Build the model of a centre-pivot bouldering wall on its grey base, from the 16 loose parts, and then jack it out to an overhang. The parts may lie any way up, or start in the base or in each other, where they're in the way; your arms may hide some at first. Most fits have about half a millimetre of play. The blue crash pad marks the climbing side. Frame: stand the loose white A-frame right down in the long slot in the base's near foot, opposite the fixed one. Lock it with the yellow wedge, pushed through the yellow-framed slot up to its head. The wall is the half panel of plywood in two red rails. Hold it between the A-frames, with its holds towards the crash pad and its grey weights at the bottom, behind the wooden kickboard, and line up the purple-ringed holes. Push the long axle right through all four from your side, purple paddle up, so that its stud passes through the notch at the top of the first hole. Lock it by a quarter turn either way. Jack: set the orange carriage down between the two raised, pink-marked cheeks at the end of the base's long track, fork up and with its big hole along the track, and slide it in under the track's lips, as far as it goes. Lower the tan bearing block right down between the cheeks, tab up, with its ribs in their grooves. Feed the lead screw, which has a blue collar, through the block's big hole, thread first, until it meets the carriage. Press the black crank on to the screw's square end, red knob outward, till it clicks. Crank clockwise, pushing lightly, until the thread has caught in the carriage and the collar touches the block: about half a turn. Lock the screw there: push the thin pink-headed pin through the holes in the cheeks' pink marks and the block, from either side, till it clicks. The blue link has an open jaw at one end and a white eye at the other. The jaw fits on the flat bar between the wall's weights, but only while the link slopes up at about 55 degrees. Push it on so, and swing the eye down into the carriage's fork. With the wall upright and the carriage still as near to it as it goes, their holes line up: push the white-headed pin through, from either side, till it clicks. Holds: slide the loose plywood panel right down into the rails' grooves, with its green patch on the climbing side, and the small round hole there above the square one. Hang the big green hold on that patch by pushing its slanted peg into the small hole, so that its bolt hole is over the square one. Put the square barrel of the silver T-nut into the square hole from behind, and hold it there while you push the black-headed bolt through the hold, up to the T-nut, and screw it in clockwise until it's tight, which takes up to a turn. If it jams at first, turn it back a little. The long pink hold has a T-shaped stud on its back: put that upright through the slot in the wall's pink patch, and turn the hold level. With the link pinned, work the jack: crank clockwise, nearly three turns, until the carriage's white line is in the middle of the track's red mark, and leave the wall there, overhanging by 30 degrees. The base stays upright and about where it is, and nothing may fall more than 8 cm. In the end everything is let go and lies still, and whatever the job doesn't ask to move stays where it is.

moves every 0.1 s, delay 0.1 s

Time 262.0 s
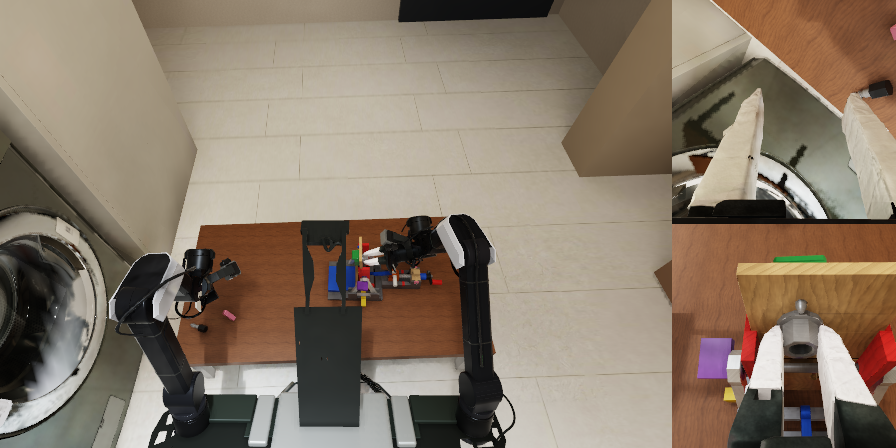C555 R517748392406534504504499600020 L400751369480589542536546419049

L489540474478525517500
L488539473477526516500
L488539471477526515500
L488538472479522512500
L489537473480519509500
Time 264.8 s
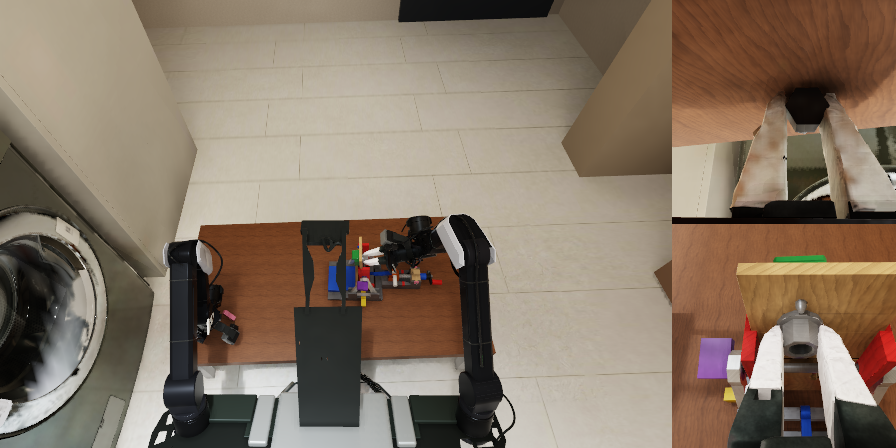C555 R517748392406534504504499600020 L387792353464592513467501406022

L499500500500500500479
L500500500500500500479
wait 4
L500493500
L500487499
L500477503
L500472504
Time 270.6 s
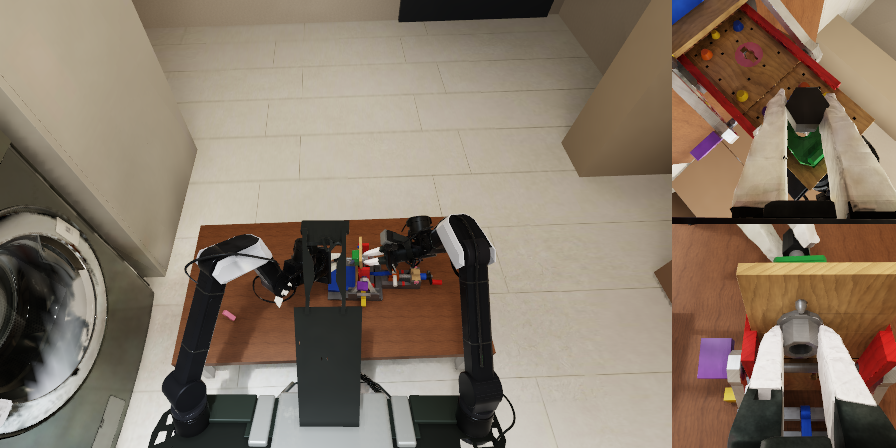C555 R517748392406534504504499600020 L498750394555559559499430571022

L503501499
L504503498
L504502498
L504501499
L505501499
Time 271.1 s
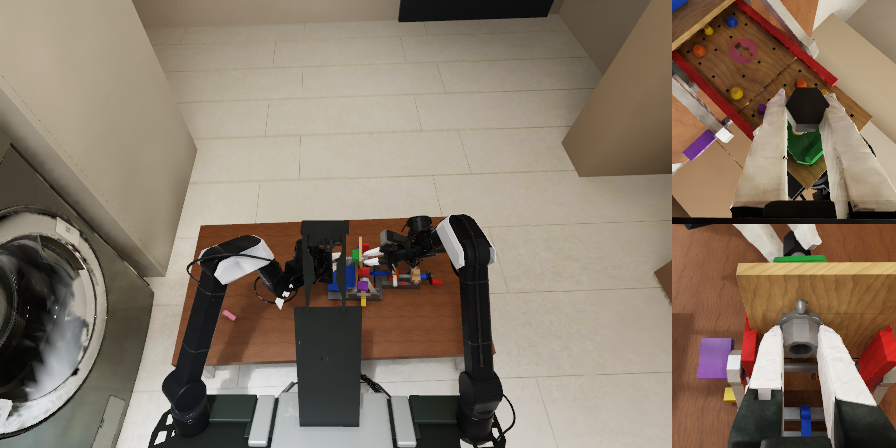C555 R517748392406534504504499600020 L499749395556557561497429570022

L506501499
L506501499
L505501500
L505500499
L505499500
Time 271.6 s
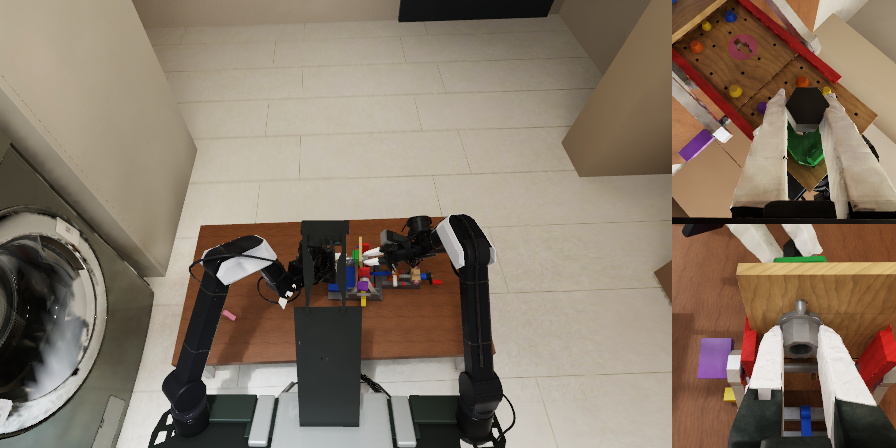C555 R517748392406534504504499600020 L501750394555557561497429570022

L503500499
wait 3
L502500500
L503500500
L505500500
L506500500
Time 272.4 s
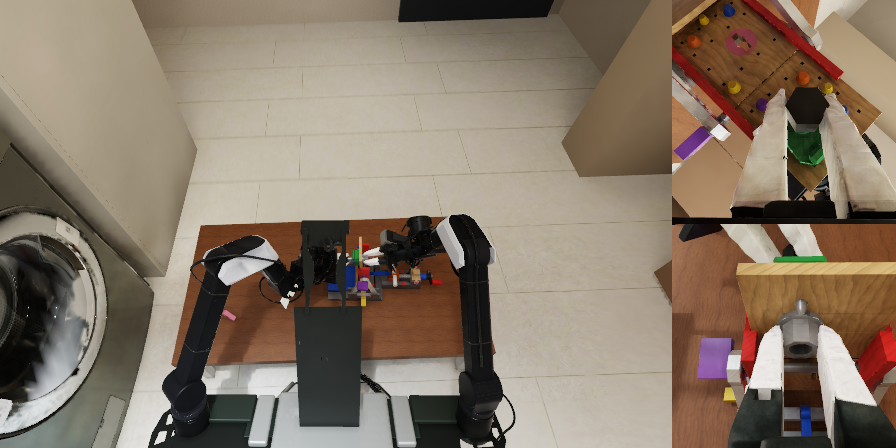C555 R517748392406534504504499600020 L503750394555557561497429570022

L507499500
L507499500
L506499500
L505500500
L503500500
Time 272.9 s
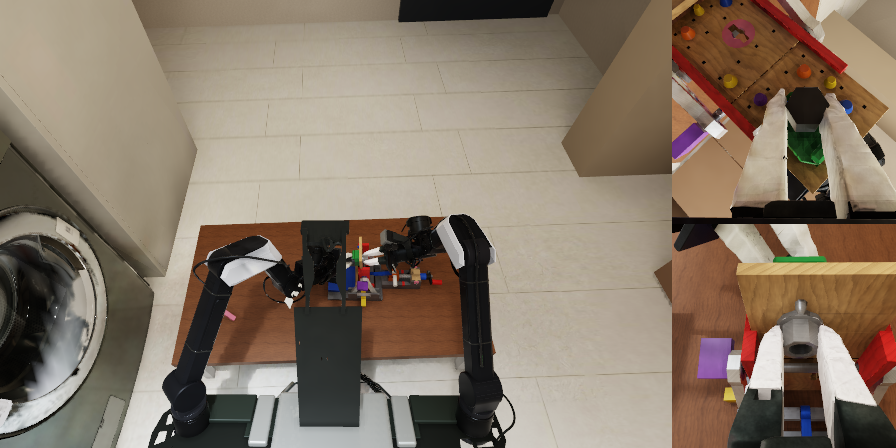C555 R517748392406534504504499600020 L506749394556557560497429570022

hold
hold
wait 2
L500500500500500500521
L500500500500500500521
L500499500500500500516
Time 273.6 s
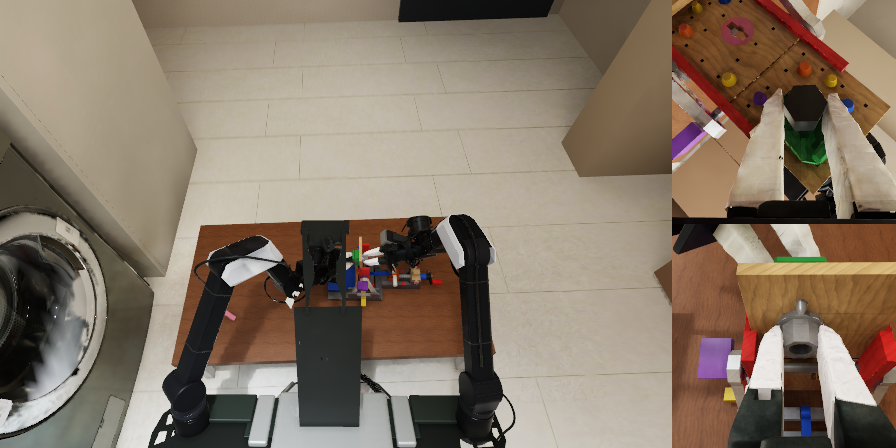C555 R517748392406534504504499600020 L506749394556557560497429570039

hold
L495495496
L491492492
L489479489
L490469488500500498500
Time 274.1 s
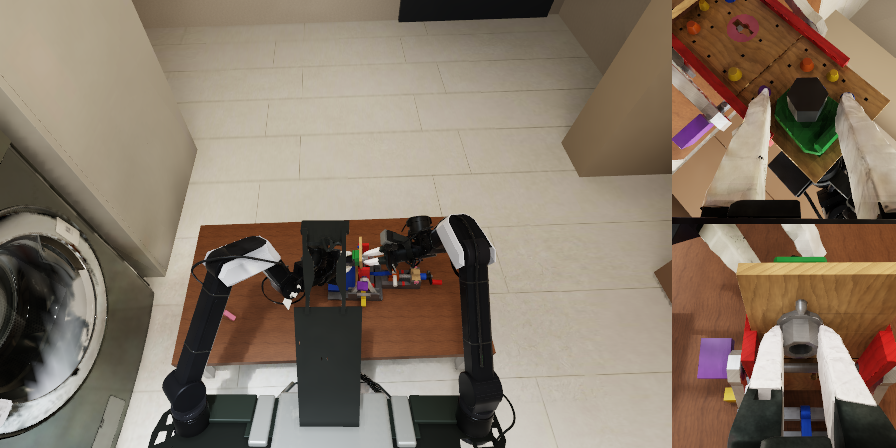C555 R517748392406534504504499600020 L504747391555558560497429571041

L497454497498500489500
L503446507496501482500
L507453518494503473500
L508462525492505466500
L498482525491508467500
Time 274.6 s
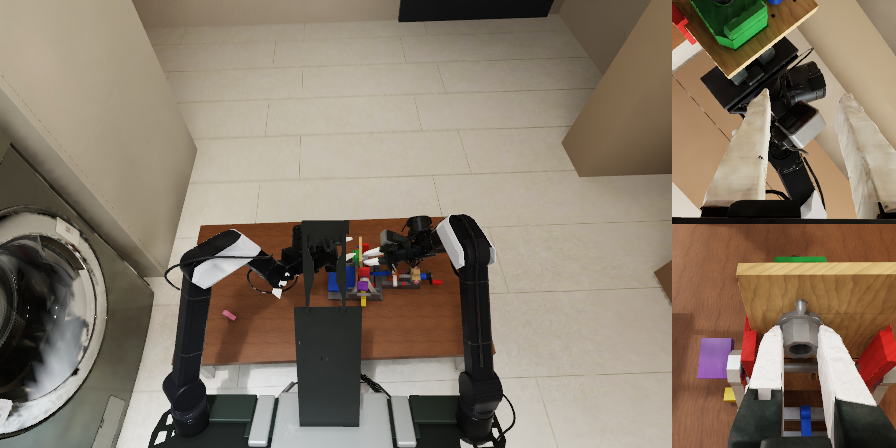C555 R517748392406534504504499600020 L507724394578538550476444579041

L492493522491511469500
L482507516491515474500
L477515510493518478500
L470532503494520484500
L468544496495521489500
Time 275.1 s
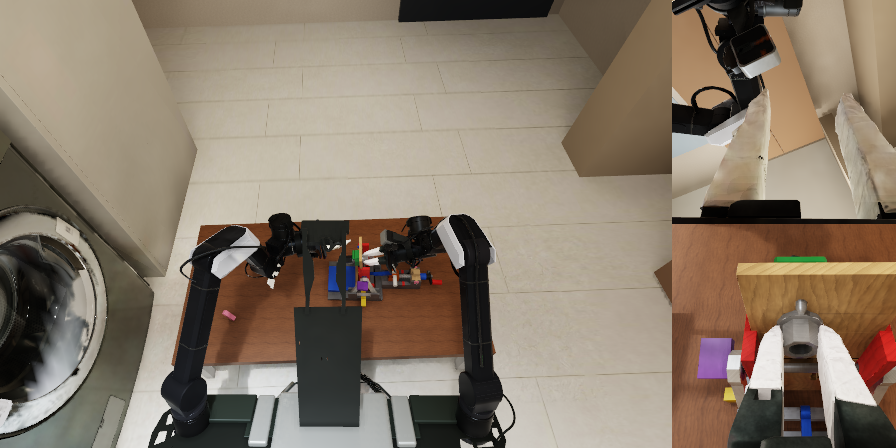C555 R517748392406534504504499600020 L501723397599499516484470594041

L476556494496516495500
L487559493498512498500
L503549492498508499500
L513538495499503500500
L515520497
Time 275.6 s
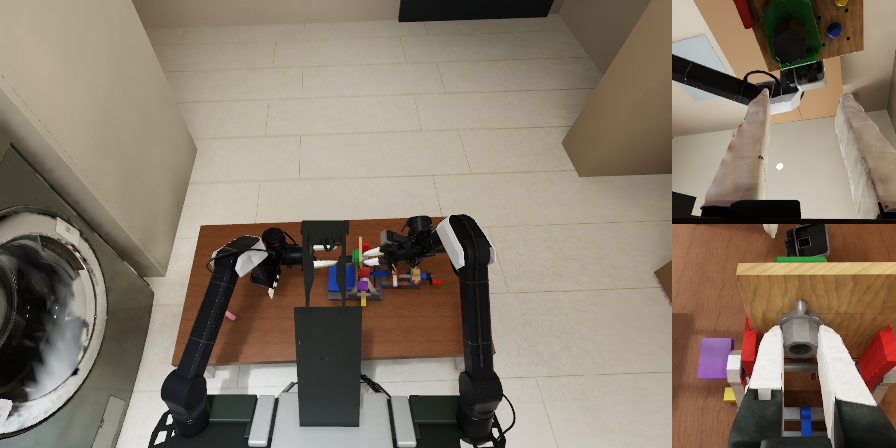C555 R517748392406534504504499600020 L497747393600494496502476597041

L515507497
L508501499
L503500500
hold
hold
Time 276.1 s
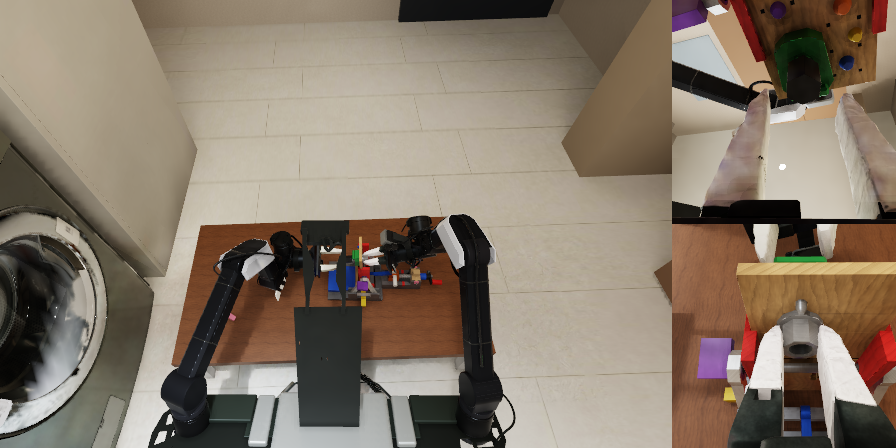C555 R517748392406534504504499600020 L501748393600493496503476597041

hold
L506501500
L511500500
L515499498
L515499498
L509500498500501500460
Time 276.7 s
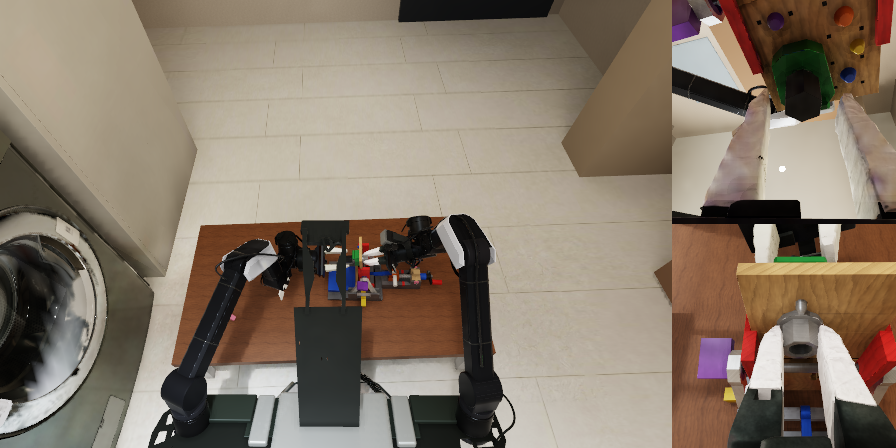C555 R517748392406534504504499600020 L506748393600494496502476597041

L503500499500501500460
L500500500500500500474
L499500500500500500481
L499500500500500500481
L499500500500500500481
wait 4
L500499500505500500490
L500498500509499500490
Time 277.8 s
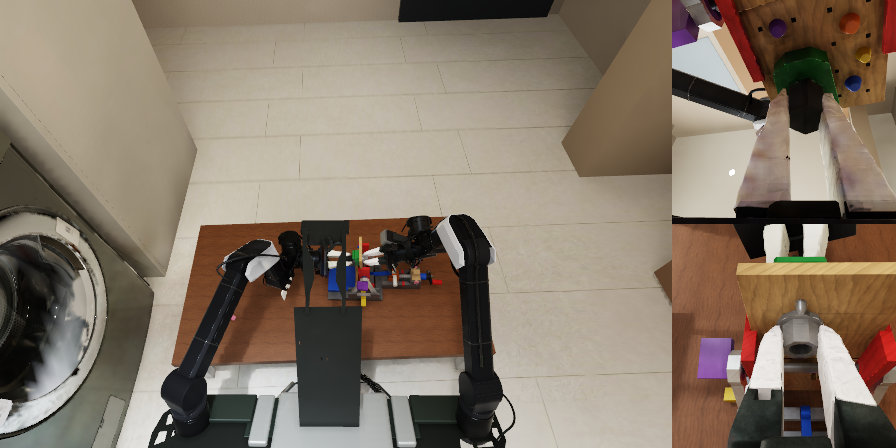C555 R517748392406534504504499600020 L507748392600494496502472596019

L501498500517499500490
L501498500525498500490
L501498500533497499490
L502497499540497499490
L502498499542498499490
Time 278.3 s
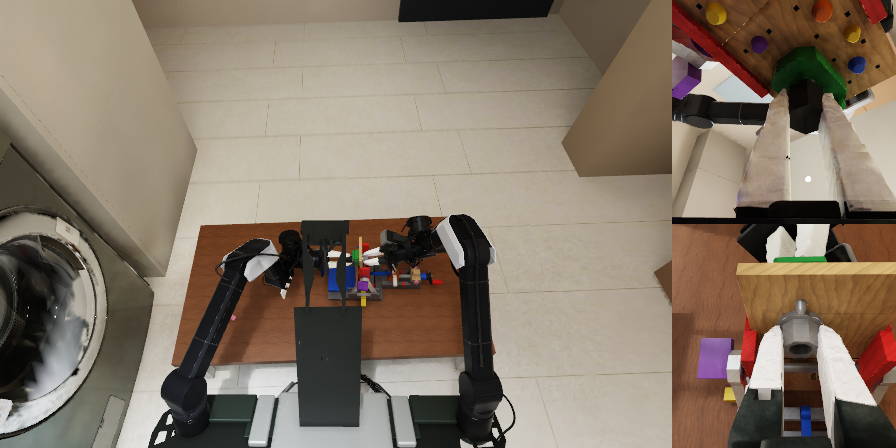C555 R517748392406534504504499600020 L507748392600494497498426567019

L502498499541498499490
L502498500541497499490
L502498500542497499490
L502498499542498499490
L501499499541498499490
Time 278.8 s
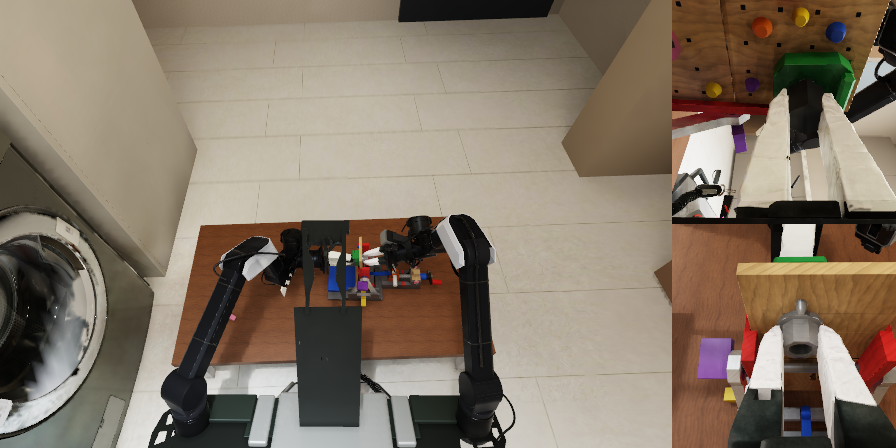C555 R517748392406534504504499600020 L507748392600493497493401492019

L501500499541497499490
L501500499542497499490
L501500498542497500490
L501500498541497500490
L501500498541497499490
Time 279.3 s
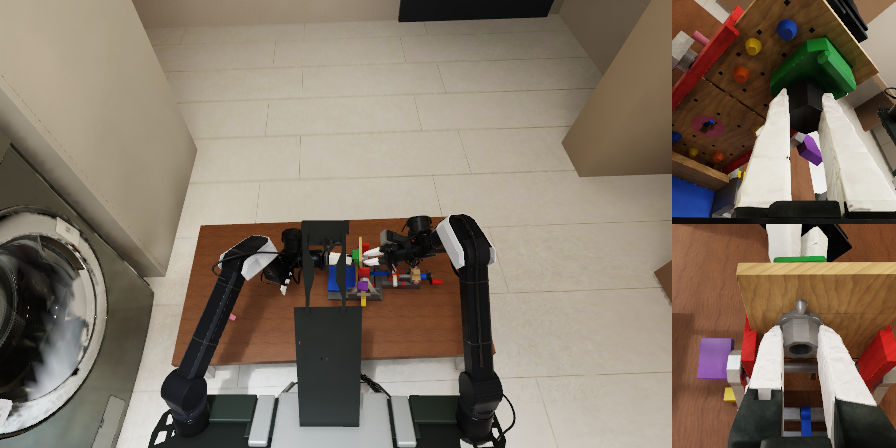C555 R517748392406534504504499600020 L508748392600493497493439421019

L502501498541498499490
L502502498542497499490
L502501499542497499490
L502502499543497499490
L501501499542497499490
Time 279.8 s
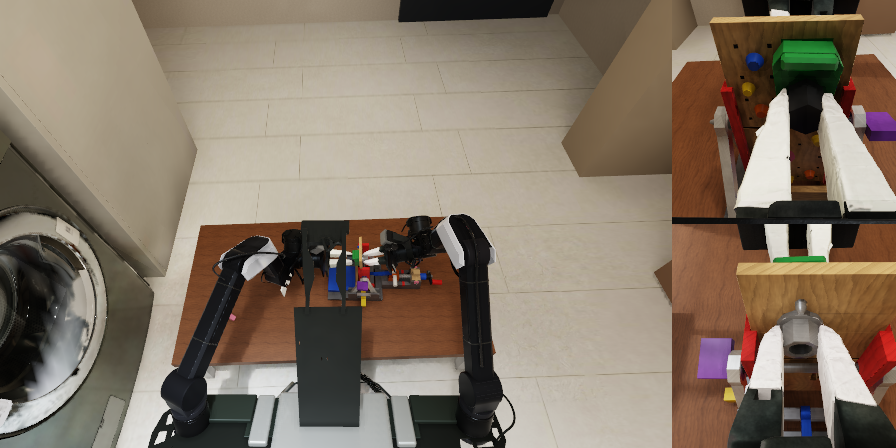C555 R517748392406534504504499600020 L508748392600492496497508400019

L501502499542497499490
L502502499542497499490
L502501500539497499490
L502501500536497499490
L502501500529497500490
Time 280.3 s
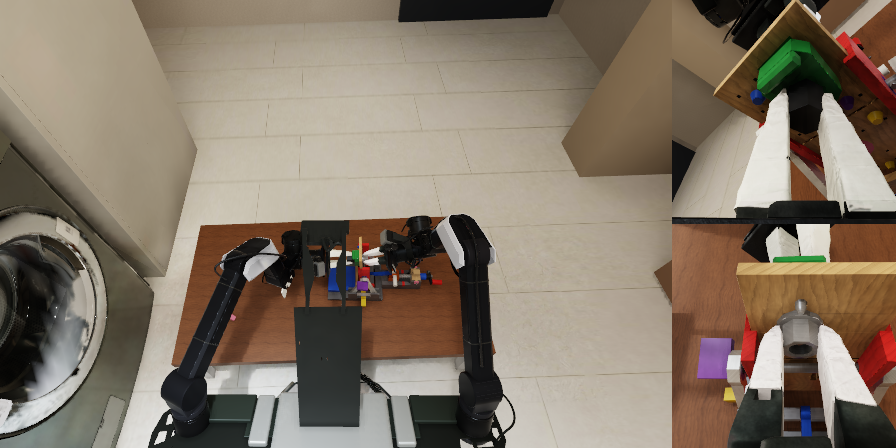C555 R517748392406534504504499600020 L508748392600492495504580441019

L501501501523498500490
L501501500515499500490
L501501500510499499490
L501501500505499500490
hold
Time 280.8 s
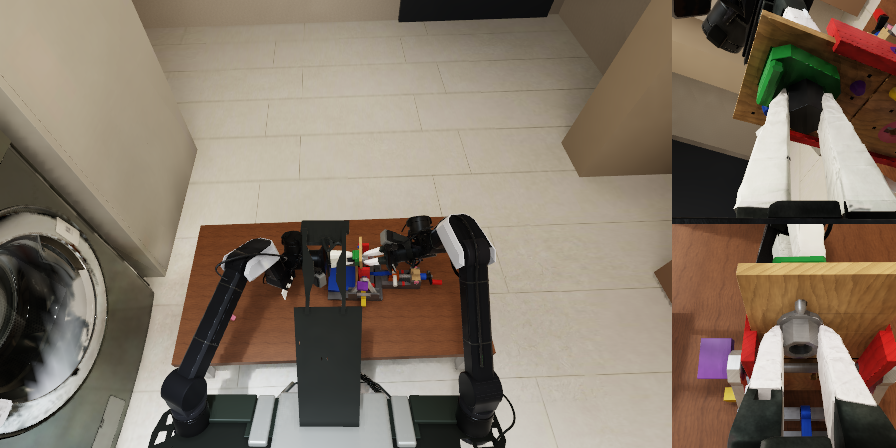C555 R517748392406534504504499600020 L508749392600492495506593464019

hold
hold
L500501500504499500490
L499501500509499500490
L500500501518498499490
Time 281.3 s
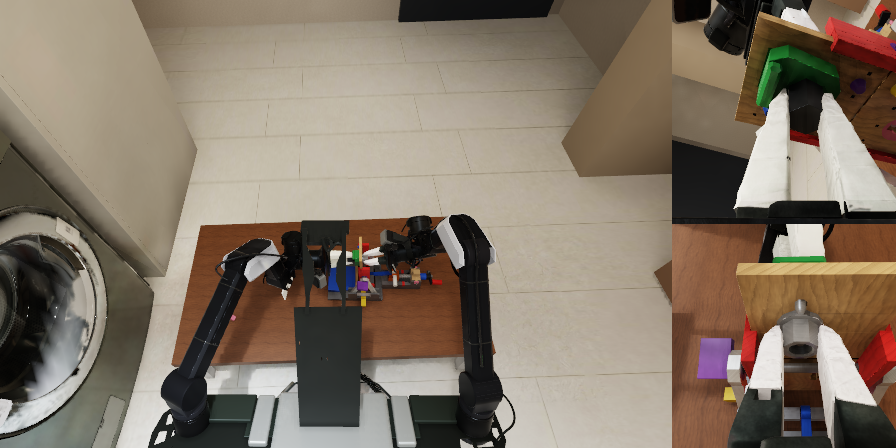C555 R517748392406534504504499600020 L508749392600492495506595470019

L500500501526498499490
L500500501532497499490
L500500501535497499490
L500500500532498498490
L499500500527499499490
